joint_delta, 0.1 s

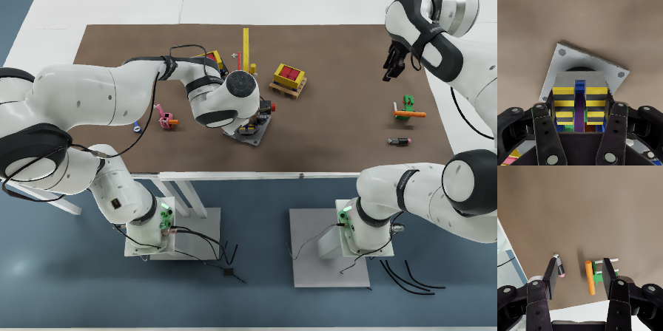R joints 3 -36 -5 -137 -2 102 -76, 369 -422 274, 0 0 -100, 97 -23 0, 50. L joints -61 -19 -5 -146 18 136 105, 261 34 132, 30 0 -95, 0 100 0, 53. Camera -294 6 982, 42 2 -91, 1 -100 -2

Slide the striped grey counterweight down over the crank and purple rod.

R500500500500500500500501 L503514499501503505490460
